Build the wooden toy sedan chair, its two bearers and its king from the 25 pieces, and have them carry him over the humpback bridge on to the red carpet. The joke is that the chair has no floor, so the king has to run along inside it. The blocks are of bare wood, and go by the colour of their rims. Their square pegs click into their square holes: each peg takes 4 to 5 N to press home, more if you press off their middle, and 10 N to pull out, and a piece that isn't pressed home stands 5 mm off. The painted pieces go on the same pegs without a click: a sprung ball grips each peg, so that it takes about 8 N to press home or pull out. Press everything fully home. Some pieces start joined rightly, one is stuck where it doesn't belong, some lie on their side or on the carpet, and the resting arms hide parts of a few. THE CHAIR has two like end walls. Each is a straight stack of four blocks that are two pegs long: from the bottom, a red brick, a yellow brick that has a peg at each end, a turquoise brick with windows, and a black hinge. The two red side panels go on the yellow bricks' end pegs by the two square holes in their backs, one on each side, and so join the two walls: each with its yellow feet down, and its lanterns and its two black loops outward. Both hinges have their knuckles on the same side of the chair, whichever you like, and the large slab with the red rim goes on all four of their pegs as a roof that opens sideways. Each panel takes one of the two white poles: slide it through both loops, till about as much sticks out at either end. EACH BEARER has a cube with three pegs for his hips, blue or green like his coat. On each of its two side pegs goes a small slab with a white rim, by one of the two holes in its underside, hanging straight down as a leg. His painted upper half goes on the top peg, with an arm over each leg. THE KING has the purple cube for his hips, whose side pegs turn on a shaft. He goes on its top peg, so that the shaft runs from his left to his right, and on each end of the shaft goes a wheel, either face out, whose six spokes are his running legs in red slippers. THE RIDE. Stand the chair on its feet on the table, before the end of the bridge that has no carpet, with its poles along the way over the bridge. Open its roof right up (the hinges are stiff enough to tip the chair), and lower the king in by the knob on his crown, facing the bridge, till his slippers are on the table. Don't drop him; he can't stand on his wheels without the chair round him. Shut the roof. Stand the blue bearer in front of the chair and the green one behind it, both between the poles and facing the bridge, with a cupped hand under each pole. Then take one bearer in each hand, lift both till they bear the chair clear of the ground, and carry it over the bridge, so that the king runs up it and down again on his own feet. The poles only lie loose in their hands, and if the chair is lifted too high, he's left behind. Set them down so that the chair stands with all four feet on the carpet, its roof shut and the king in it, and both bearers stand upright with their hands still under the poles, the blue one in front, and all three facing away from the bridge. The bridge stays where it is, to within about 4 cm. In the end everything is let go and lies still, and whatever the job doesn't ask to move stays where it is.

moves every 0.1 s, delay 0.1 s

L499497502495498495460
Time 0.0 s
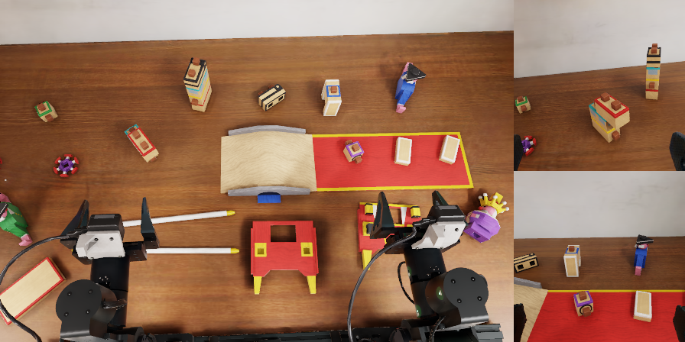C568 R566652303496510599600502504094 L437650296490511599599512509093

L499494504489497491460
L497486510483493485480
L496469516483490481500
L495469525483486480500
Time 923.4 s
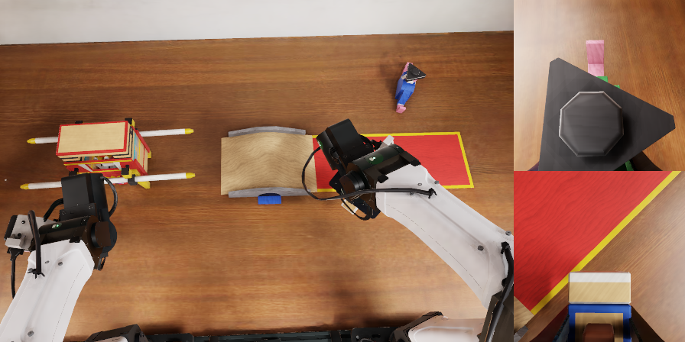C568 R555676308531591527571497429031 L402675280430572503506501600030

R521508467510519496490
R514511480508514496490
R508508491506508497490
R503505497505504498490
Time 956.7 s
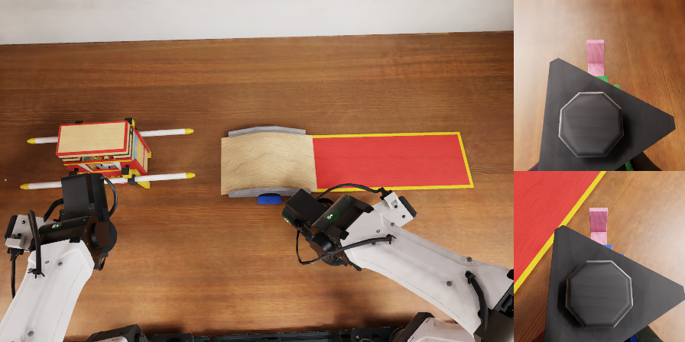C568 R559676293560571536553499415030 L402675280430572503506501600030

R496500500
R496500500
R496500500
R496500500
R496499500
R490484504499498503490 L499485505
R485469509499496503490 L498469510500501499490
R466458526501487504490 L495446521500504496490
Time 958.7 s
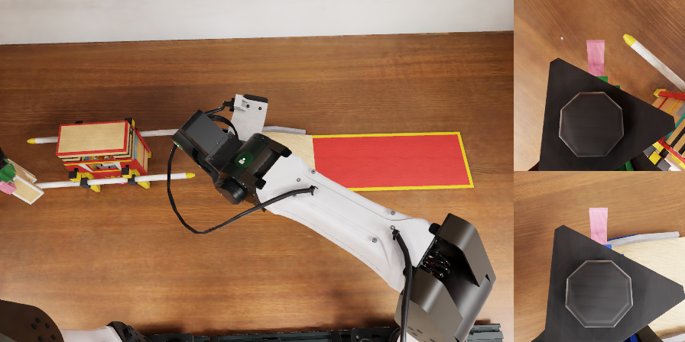C568 R491656330501574567599508489030 L382645312480591536575491566030

R461536507505486492490 L452487534522546515490
R478540502503494493490 L453498526523543518490
R487538499502498494490 L454508521523541521490
R494530497501499494490 L477528514517530517490
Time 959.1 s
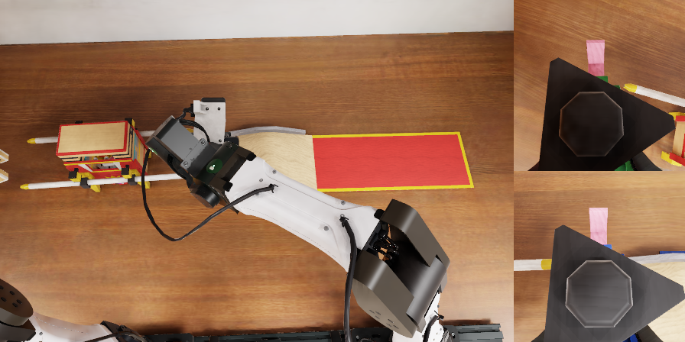C568 R477664334492571570600505506030 L364647320489579560595490530030

R498522497502500495490 L500548507510520510490
R500514498502501496490 L518553503504512503490
R500512499502501496490 L520547502502507501490
R501511499502501496490 L515533503501504501490
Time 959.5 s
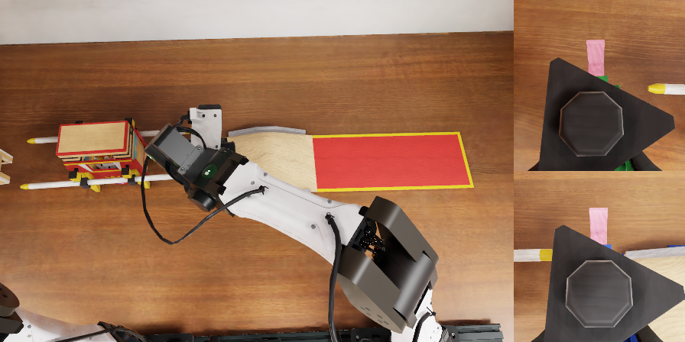C568 R476668333492572569600504507030 L362662321493571570599499511030

R501510499502501496490 L513524504501503501490
R501509499503501496490 L508514505501503501490
R501509499503501496490 L505509504
R501509499503501496490 L502504504
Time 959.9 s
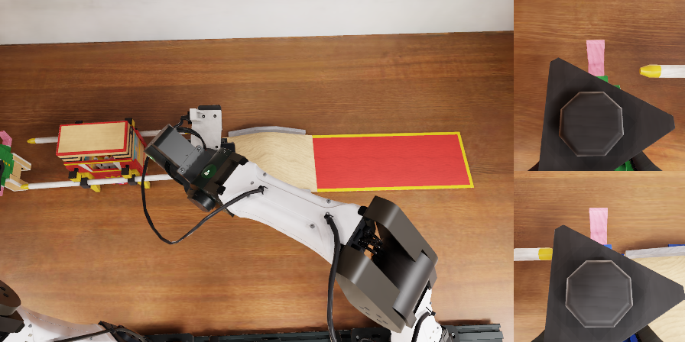C568 R476668333493572569600504507030 L366670321495571570600498509030

R501509499503501496490 L501502504
R501509499503501496490 L501501504
R502509499502501496490 L501501504
R503506500501501497490 L501501504
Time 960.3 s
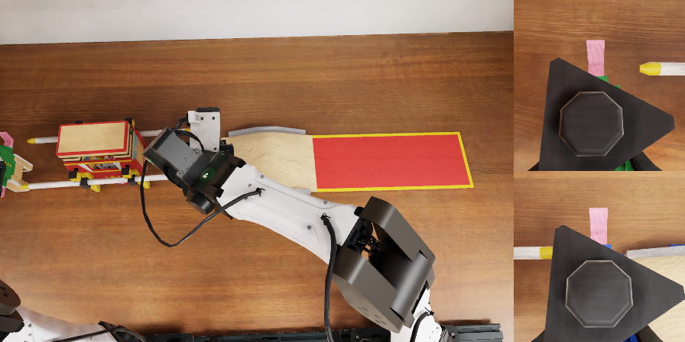C568 R475669333494571570600503507030 L366671321495571570600498509030

R502502501 L501500505
L500500505
L501501504
L500501503
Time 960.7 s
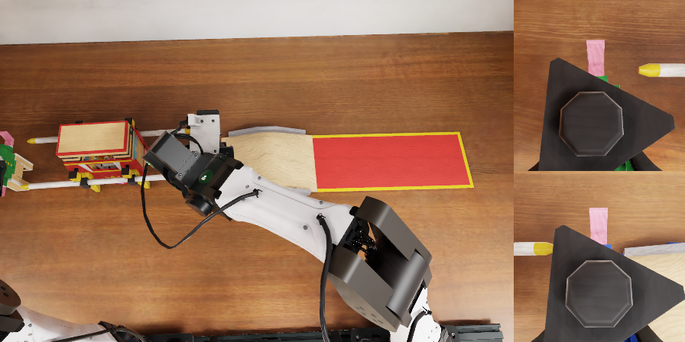C568 R476670333495571571600501506030 L366671322495571570600498509030

L500500503
L500500503
L500500503
L500500503
L500500503
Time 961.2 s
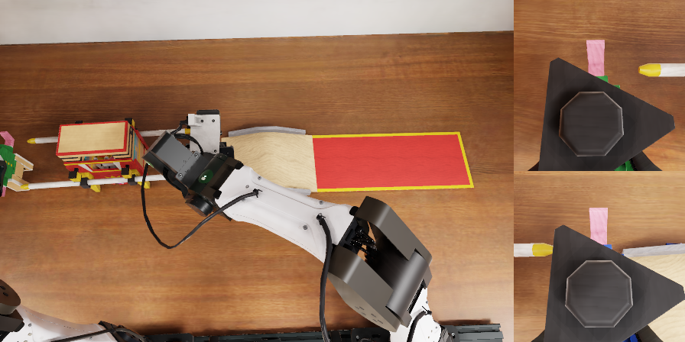C568 R476670333495570571600501506030 L366671322495571570600499509030

L501500502
L501499502
hold
hold
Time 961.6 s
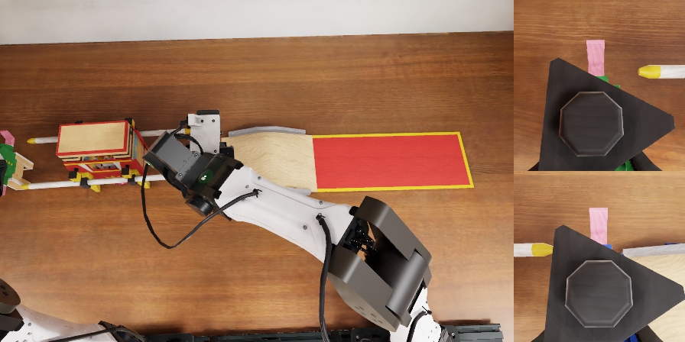C568 R476670333496570571600501506030 L366671322495571571600499508030

hold
L503503500
L505507501
L509510500500499500490
L509509500
L508507499
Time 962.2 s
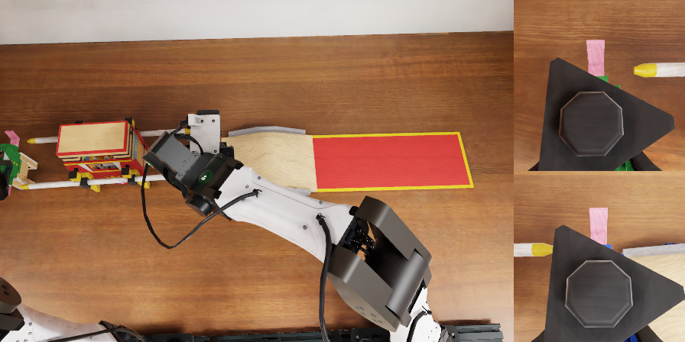C568 R476670333496570571600501506030 L368673323496570571600500506030

L505503499
L505501498500497500490
L506502497
L507502498498498499490
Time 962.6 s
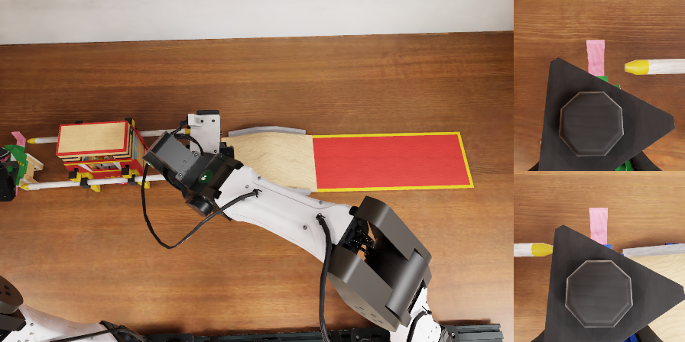C568 R476670333496570571600501506030 L370675323495569572600500506030

L508503498498498499490
L509504498498498499490
L509504498498498498490
L509504498498498498490
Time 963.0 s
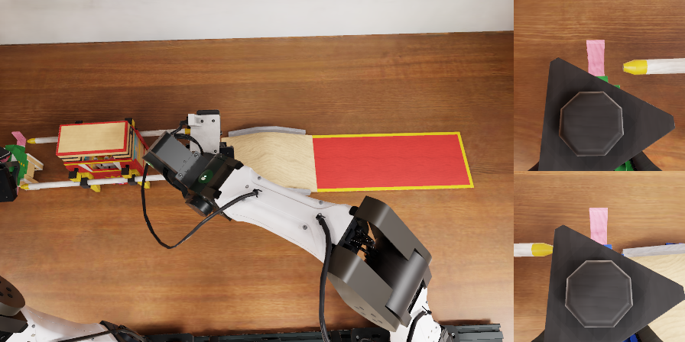C568 R476670333496570571600501506030 L370675323494569573600502507030

L508504498498498497490
L508504498498498497490
L508504498498498497490
L508504498498498497490
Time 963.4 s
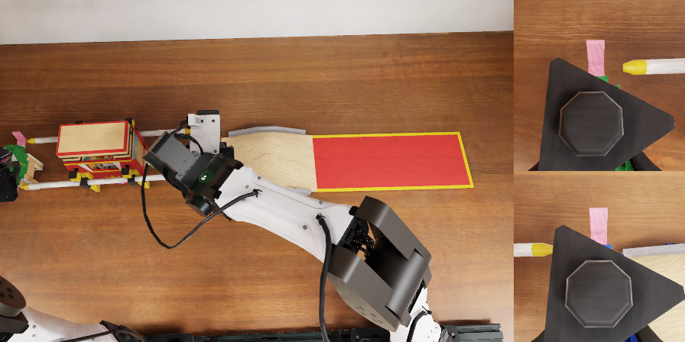C568 R476670333496570571600500506030 L370675323493569572600503507030

L508504498498498497490
L508504498498498497490
L508504498498499497490
L508504498498499497490
L508504498498499497490
L508504498498499497490
L508504498498499497490
L507504498498499497490
L506504498498499497490
L505504497499499497490
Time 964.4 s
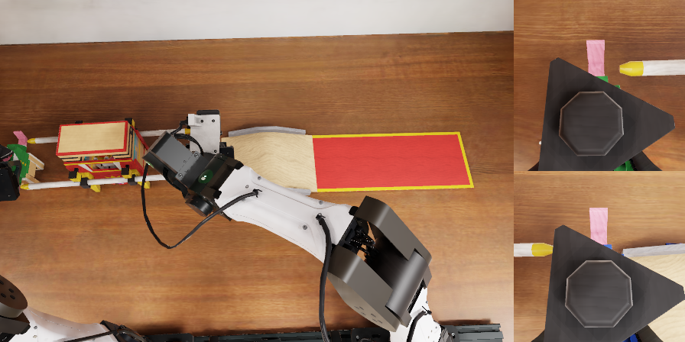C568 R476670333496570571600501506030 L371675324493569572600503507030

L504503497499499497490
L504504497499499497490
L503504497499499497490
L503504497499499497490
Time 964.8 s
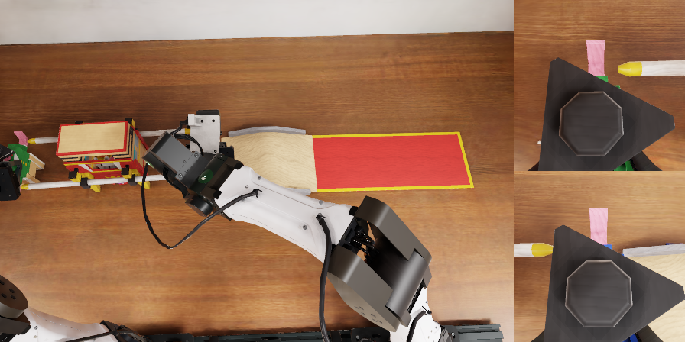C568 R476670333496570571600501506030 L371675324493569572600502508030

L503504497
L503504497
L504504497
L503504497
L503503497
L505504495498499497490
L507505494498499497490
L506504494498499497490
L504505495498499497490
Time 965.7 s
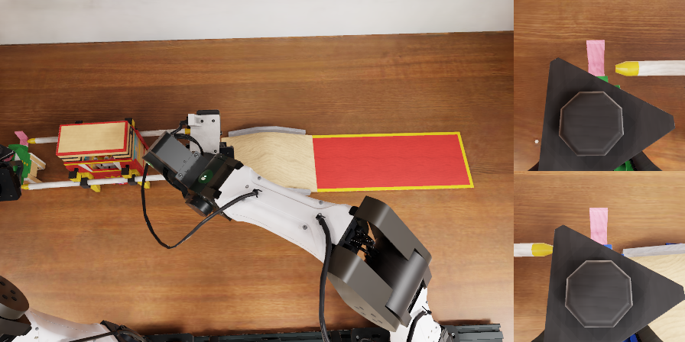C568 R476670333496570571600500506030 L372674323493569572600501508030

L502505496498499498490
L502504496498499498490
L502505495498499498490
L502504495498499498490
L502504495498499498490
L502504496498499498490
L502504496
L502504496
L502505495
L502504495
L502504496
L501504496
L501504496
L501504496
L501504496
L501505495
L500505494498498499490
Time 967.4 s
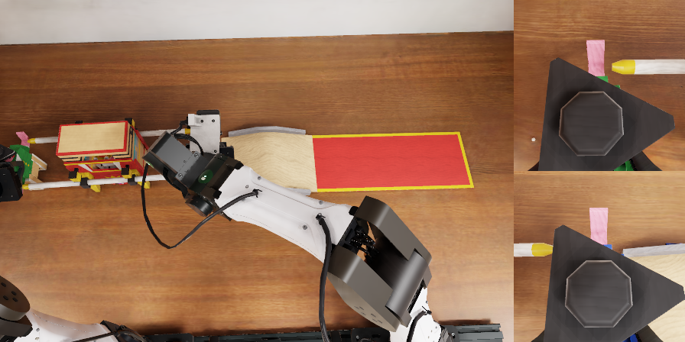C568 R476670333496570571600500506030 L373675323494569572600500508030

L500505494
L500505495
L498505496
L498505496
